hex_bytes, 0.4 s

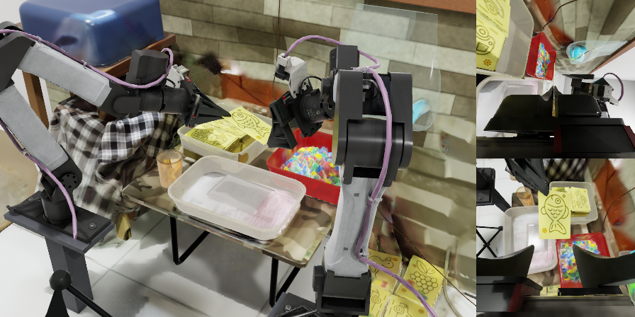R 102 550 939, -68 49 54, 58 -8 81, 87. L -24 545 1006, 88 27 39, 31 -95 -4, 1. Camera 721, 1 55 83, 100 -1 0

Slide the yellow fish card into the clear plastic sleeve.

80B8058678007FB80A00580B7F780780A8107FBFFF
